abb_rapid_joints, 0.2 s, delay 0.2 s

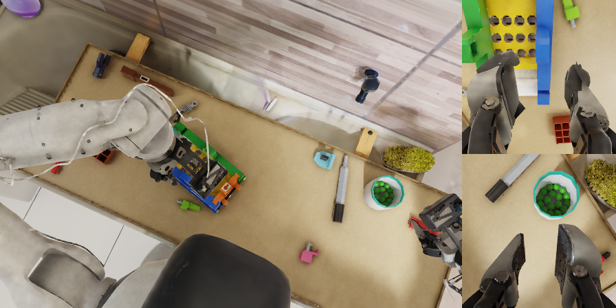R joints -97 1 129 -106 23 -36 78, 386 -329 208, 36 55 -75, 84 -54 2, 27. L joints 111 37 -139 -120 -25 -53 -63, 284 161 179, -8 -24 -97, -96 26 1, 38. Camera 189 1 1060, 19 8 -98, 40 -91 0
T_ROB_R: MoveAbsJ [-96.6,1.2,129.1,-106.3,23.2,-35.6,77.9], vmax, fine, tool0;
T_ROB_R: g_MoveTo 26.6;
T_ROB_L: MoveAbsJ [111.2,37.3,-138.7,-120.5,-24.8,-52.8,-63.4], vmax, fine, tool0;
T_ROB_L: g_MoveTo 37.7;

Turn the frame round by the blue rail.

T_ROB_R: g_MoveTo 27.1;
T_ROB_L: MoveAbsJ [115.4,35.0,-142.7,-121.3,-23.1,-52.2,-64.9], vmax, fine, tool0;
T_ROB_L: g_MoveTo 39.1;
